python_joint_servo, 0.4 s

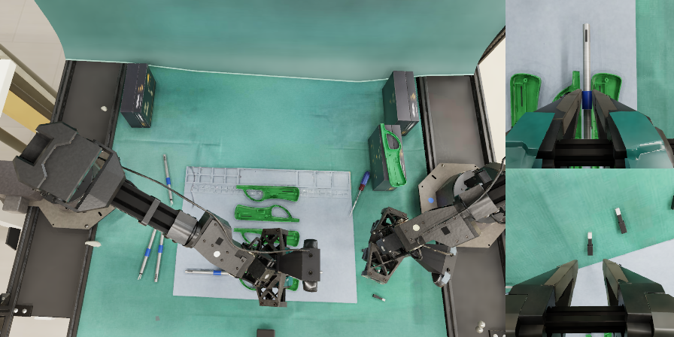R joints 28 -4 47 0 47 -132, -120 -234 45, 1 0 -100, -94 35 -1, 24. L joints -22 27 5 21 32 -38, -174 -48 57, 0 -50 -87, -100 1 0, 9. Camera -236 27 890, 33 2 -94, 5 -100 0
right.servo_j([0.485, -0.073, 0.817, -0.002, 0.829, -2.295])
right.gripper.move(0.024)
left.servo_j([-0.388, 0.463, 0.083, 0.362, 0.562, -0.656])
left.gripper.move(0.009)

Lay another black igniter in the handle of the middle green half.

right.servo_j([0.487, 0.003, 0.855, -0.001, 0.709, -2.288])
left.servo_j([-0.318, 0.643, -0.144, 0.283, 0.611, -0.524])
left.gripper.move(0.000)
